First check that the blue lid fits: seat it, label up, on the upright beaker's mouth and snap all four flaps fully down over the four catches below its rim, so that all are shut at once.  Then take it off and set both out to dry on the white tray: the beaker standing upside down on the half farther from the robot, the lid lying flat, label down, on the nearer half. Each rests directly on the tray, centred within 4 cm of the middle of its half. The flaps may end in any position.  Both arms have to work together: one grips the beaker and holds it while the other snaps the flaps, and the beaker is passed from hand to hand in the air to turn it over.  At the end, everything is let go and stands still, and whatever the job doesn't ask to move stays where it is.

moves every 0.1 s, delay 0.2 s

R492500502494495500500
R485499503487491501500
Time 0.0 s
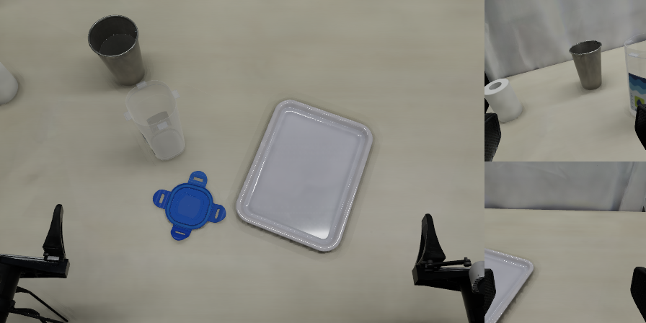C569 R574642287505526596600495496099 L424639291502522598598519494099

R478499505483488501500
R476499505481487501500
R473502506481486501500
R471504506481486500500
R466506507481486500500
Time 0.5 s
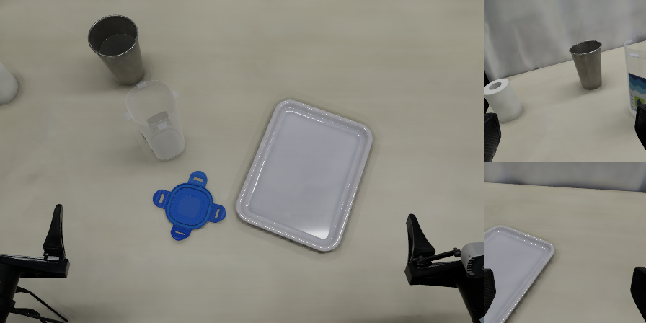C569 R566642289491545589599497512099 L424639291502522598598519494099

R462506507480487499500
R458506507482490499500
R459506507485492497500
R464506508488494497500
R464507506490495496500
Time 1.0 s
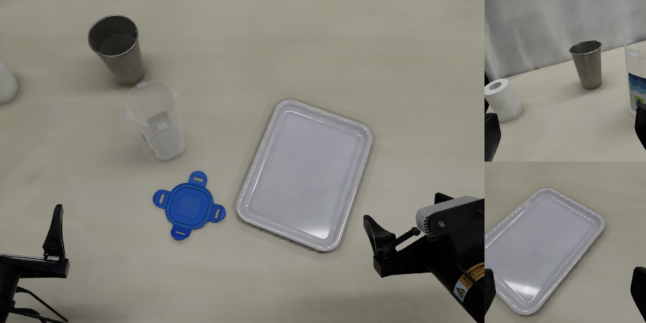C569 R548645292474568568595504532099 L424639291502522598598519494099

R461509505490495496500
R458510504490495496500
R458511503492496496500
R458512501493496496500
R459513501493497496500
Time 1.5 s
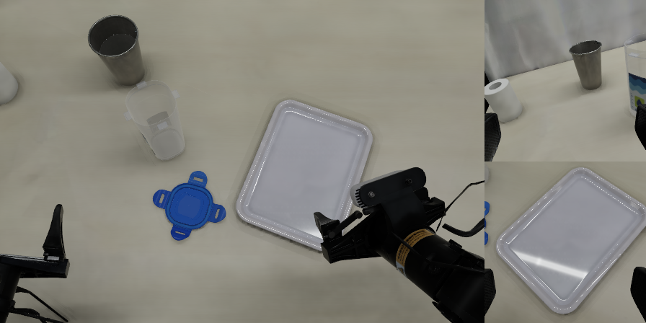C569 R533648294472578556592505538099 L424639291502522598598519494099

R459513500494497495500
R459513500494497495500
R459513499495498495500
R459513499495498495500
R459513498495498495500
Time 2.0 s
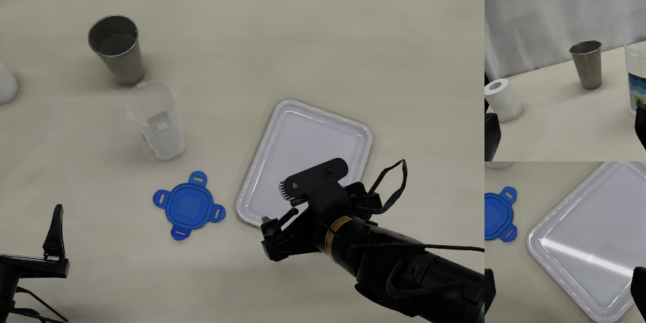C569 R516654294474585547591505542099 L424639291502522598598519494099

R459513498496498495500
R460515496496499496500
R460516494496500496500
R460516494495500496500
R460517494495499496500
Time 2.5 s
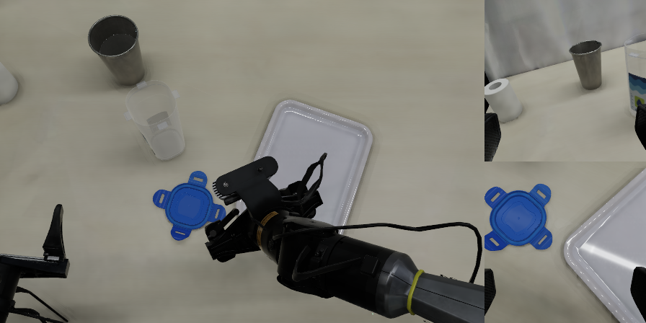C569 R498660294477588541589502545099 L424639291502522598598519494099

R461519494496499495500
R465519493496499495500
R476515495497499496500
R483515497497499496500
R486515499498499495500
